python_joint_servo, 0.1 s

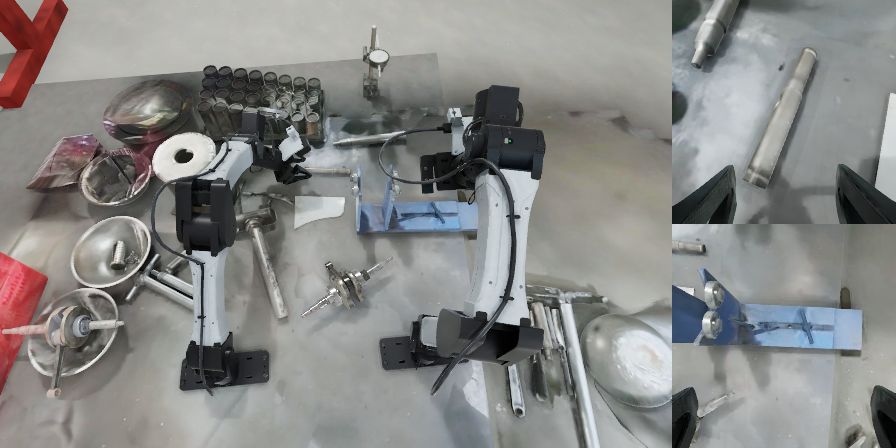R joints -14 77 99 -84 -6 -11, 275 -282 302, 47 -2 -88, -3 -100 1, 98. L joints -10 139 113 -38 44 56, 521 19 58, 19 -74 -65, -97 -24 -1, 59. Camera -116 -34 873, 48 -2 -88, -9 -100 -2
right.servo_j([-0.242, 1.350, 1.720, -1.463, -0.096, -0.198])
right.gripper.move(0.098)
left.servo_j([-0.177, 2.425, 1.969, -0.668, 0.760, 0.980])
left.gripper.move(0.059)

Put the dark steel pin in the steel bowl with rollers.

left.servo_j([-0.195, 2.472, 1.963, -0.629, 0.776, 0.979])
left.gripper.move(0.060)
